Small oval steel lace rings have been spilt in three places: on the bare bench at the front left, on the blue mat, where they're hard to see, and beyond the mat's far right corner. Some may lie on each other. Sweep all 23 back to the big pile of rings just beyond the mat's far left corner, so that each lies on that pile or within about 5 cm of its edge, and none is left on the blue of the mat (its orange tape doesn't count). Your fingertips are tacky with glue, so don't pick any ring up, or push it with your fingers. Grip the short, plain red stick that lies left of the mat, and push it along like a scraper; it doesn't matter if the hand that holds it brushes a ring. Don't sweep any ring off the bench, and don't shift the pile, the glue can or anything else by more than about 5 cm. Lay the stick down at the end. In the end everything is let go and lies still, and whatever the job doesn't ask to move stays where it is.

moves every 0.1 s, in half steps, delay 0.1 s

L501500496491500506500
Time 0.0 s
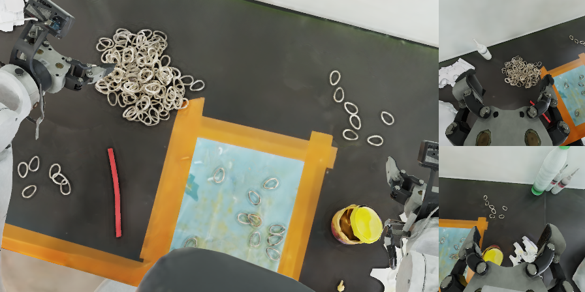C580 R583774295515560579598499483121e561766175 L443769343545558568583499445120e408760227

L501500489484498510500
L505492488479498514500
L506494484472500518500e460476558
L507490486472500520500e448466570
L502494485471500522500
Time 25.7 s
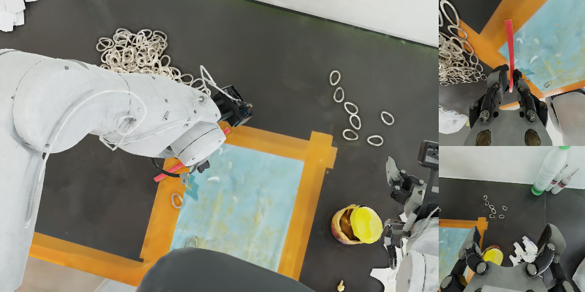C580 R583774295515560579598499483121e561766175 L487812300500600502560502420008e448680293

L514498428498506499500
L512500427498506501500
L514498426498506499500
L512500427498506499500
L512500429498506501500
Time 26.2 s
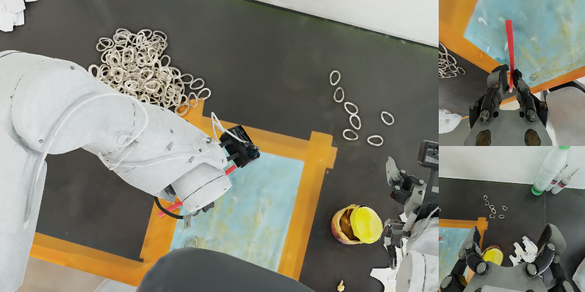C580 R583774295515560579598499483121e561766175 L490812282501600502556501417007e449681293

L513498424498506501500e504524501
L512498429498506499500e501526504
L513504424498506499500
L511506425500506500500
L511506425498506499500
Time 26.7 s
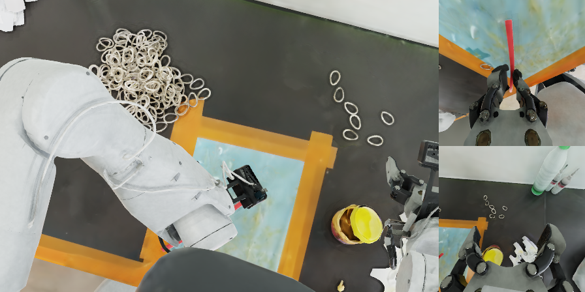C580 R583774295515560579598499483121e561766175 L493812264500600503552502415007e452687293

L509524446498508499500
L507542463498508501500
L502538483
L497526497
L494514510
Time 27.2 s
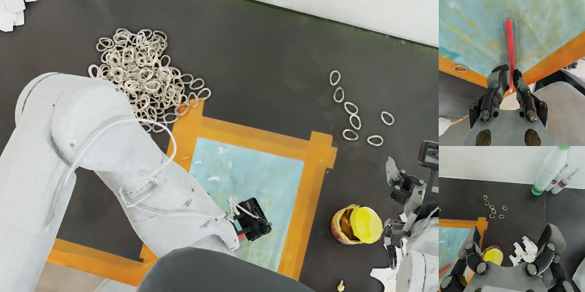C580 R583774295515560579598499483121e561766175 L494819256500600501549501413007e457693291

L493508514e506490498
L488504526500502500500e502482499
L487500537
L481500546502502499500
L478500549
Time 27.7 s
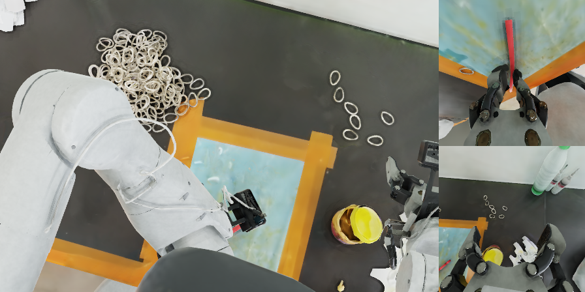C580 R583774295515560579598499483121e561766175 L491819261501600500547500412007e456691291

L476500552502502501500
L478502551
L479502553502502499500
L477502554
L474502557502502501500
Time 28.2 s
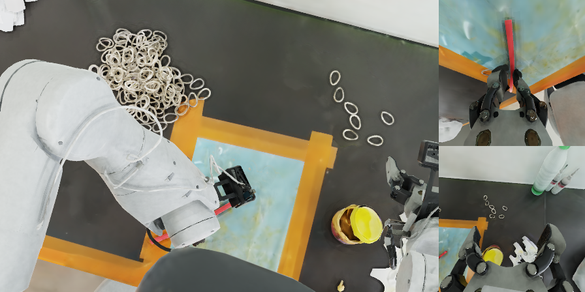C580 R583774295515560579598499483121e561766175 L486819273502600500545499411007e451687293

L475500554
L475500554e471496508
L500500500500500500500
L500500500500500500500
L508500481493508498500
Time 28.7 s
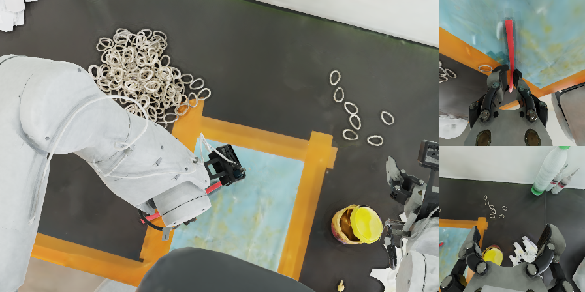C580 R583774295515560579598499483121e561766175 L484819276502600499543498410008e448686294

L495502512
L499500504
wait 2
L499502511
L494502518504500501500
L489502528
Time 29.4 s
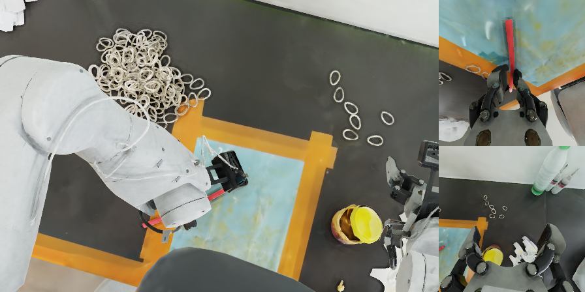C580 R583774295515560579598499483121e561766175 L483819278501600500543499410008e448686294

L484502533
L478502543
L475502548502502501500
L476502552502504501500
L476502552501506502500
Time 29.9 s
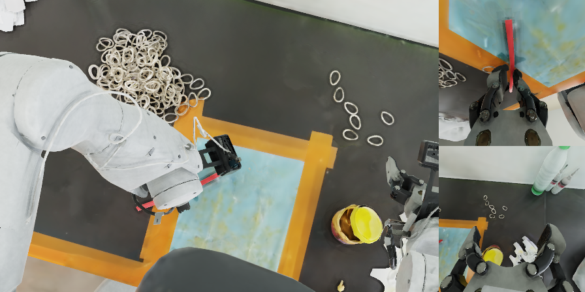C580 R583774295515560579598499483121e561766175 L479820288501600501541500409008e445684294

L476502552501508502500
L476500552502510501500e480500503
L478500551502512499500e478502504
L483502546500512500500
L485502545500514500500
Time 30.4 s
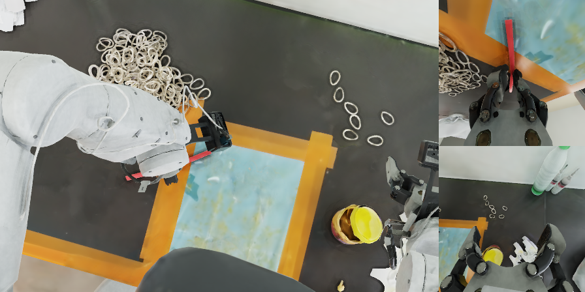C580 R583774295515560579598499483121e561766175 L474820300501600501531500405008e442683295

L486502549500516500500
L487502545502514499500
L489502538502510501500
L493502522500508500500
L496502518500506500500
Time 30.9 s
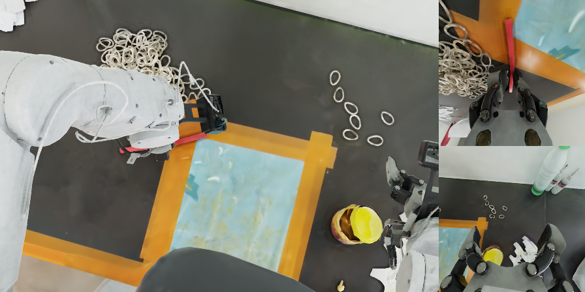C580 R583774295515560579598499483121e561766175 L472820310501600502520501402008e442683295

L499498498
L502494483
L504470470e483476498
L506446467e474456496
L509462481
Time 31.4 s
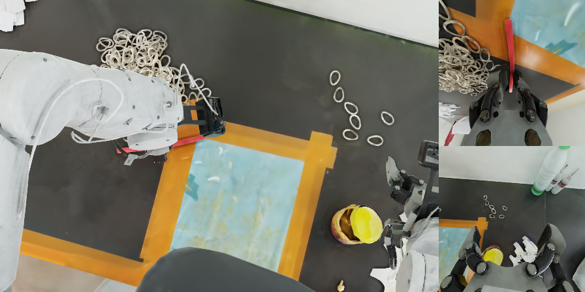C580 R583774295515560579598499483121e561766175 L472814306501600501519501402008e440681295

L507486494
hold
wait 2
L513500501500490500500
L525500502500482500500
L541500506500474500500
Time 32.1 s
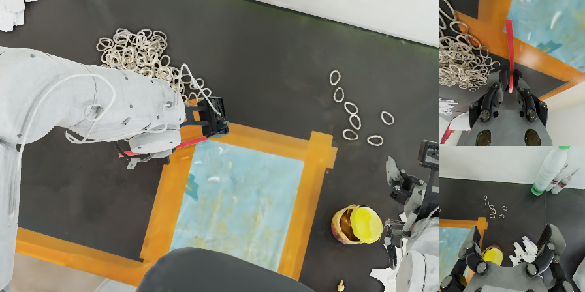C580 R583774295515560579598499483121e561766175 L474812306501600501524501403008e439678294

L549500506500466500500
L556500508499464498500
L553502507499464498500
L554502509499464498500
L553500507500464500500e507534502
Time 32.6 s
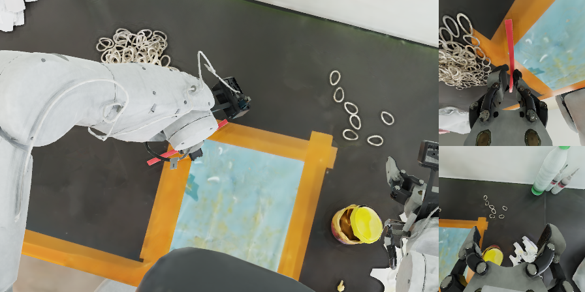C580 R583774295515560579598499483121e561766175 L486812308500600501554501416008e443683295

L554500509500464500500e509536502
L557502504499464496500
L553502507499464498500
L553502505500464500500
R498500499490500503500 L553500507500464500500
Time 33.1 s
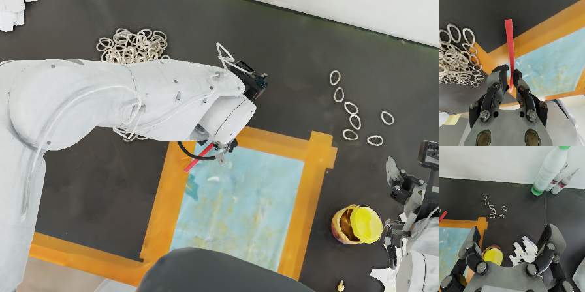C580 R583774295515560579598499483121e562766177 L499812310499600502581502442008e447691294

R496500499482500503500 L555500506499464498500
R495492505474498503500 L554502509499464498500
R495494503468498504500 L553502507499464498500
R496488507468498504500e630450561 L553502507500464500500
R493490506466496505500e720378543 L553502507500464500500
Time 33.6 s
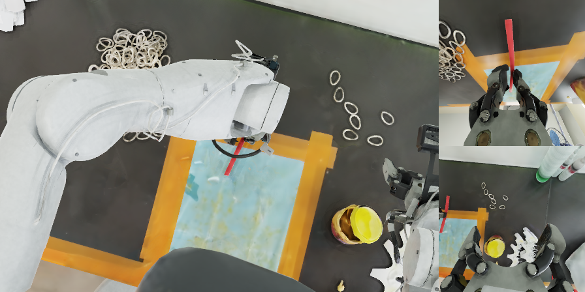C580 R581775294510577562599501483121e570762187 L511811312499600501595501470008e454698292

R510494499464496497500 L553506507501464498500e532540481
R516494498464498495500 L553510507499462498500
R506492500465498499460e589362572 L538530502498474499500
R511488503467498498460 L521548501499488498500
R512488505467498500460 L506544498
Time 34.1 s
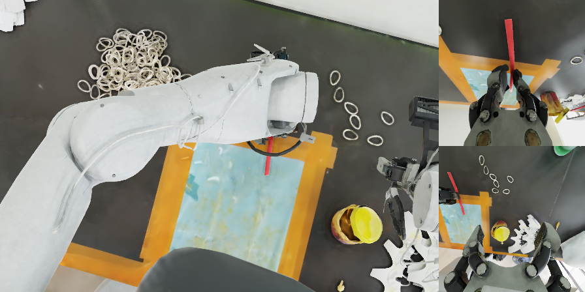C580 R578775293504594533599501486099e606731203 L523815314500600501600500497008e462707287

R505488505465500501460 L499530498
R505488505465500501460e503392574 L498514501502500501523
R504488507467498500469 L498506499501500502523
R496494509467500500484 L499478498500500500515
R479502508465500501495 L498456501e491452519
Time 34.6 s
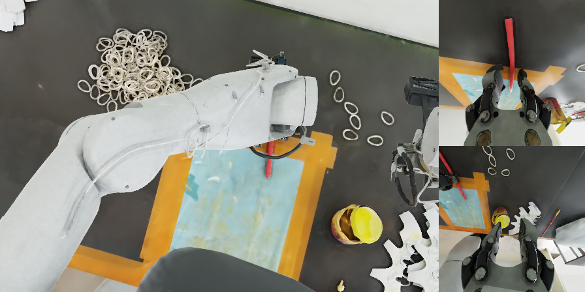C580 R576775292498600497599502487032e608707221 L522818313499600501600501499030e463709286

R461514510483498498500 L485440506502502499500e475434529
R452524513503498495500 L466438513506506500500
R437534506506496500500e483496521 L459438511504504501500
R456526499e486486518 L478458504
R466520503509498496500 L468476504504504499500e476454510
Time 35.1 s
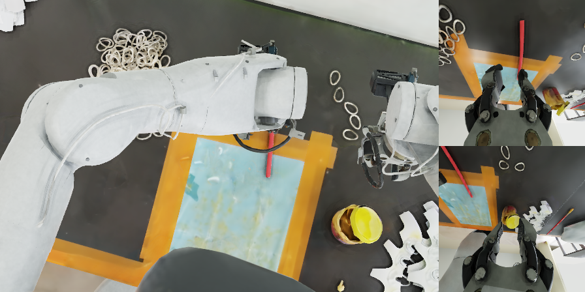C580 R564781293498600491599501489031e602701232 L516804315499600503600501497030e454696292

R453524510519500495500 L444482507506506498500e460446515
R435534503520496499500 L424478518509508502500
R454526498511496501500 L451486511504504501500
R454526498513496501500 L454488508504504501500
R446530508520498499500 L440486509508506500500e462458504
